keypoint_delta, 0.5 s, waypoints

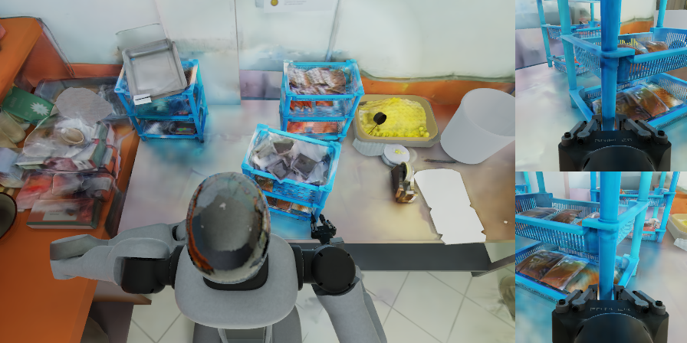R 227 1107 472, -14 41 90, 99 0 16, 23. L -29 1107 548, 66 35 66, 71 0 -70, 23. Camera 1193, 0 86 51, 100 0 0

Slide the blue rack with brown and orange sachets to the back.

R361492646524487509479487501 L392497571406497575429497529
